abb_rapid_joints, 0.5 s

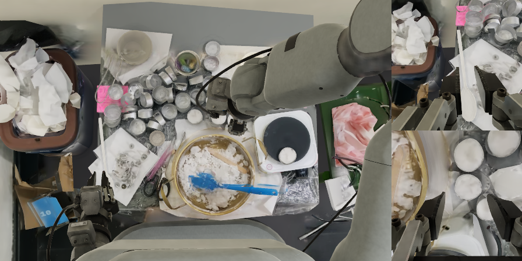R joints -138 -80 54 104 98 -24 2, 342 -99 53, 0 1 -100, 98 -19 0, 50. L joints 126 -70 -17 -131 -17 11 -28, 207 214 100, 71 8 -70, 11 -99 0, 16. Camera 137 -1 1196, 15 0 -99, -1 -100 0
T_ROB_R: MoveAbsJ [-138.2,-79.9,53.8,104.0,98.1,-23.6,2.4], vmax, fine, tool0;
T_ROB_R: g_MoveTo 50.1;
T_ROB_L: MoveAbsJ [126.5,-69.6,-16.8,-130.5,-16.7,10.6,-28.2], vmax, fine, tool0;
T_ROB_L: g_MoveTo 16.3;

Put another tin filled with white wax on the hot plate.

T_ROB_R: MoveAbsJ [-140.4,-79.2,55.5,101.9,96.3,-25.7,1.9], vmax, fine, tool0;
T_ROB_R: g_MoveTo 50.2;
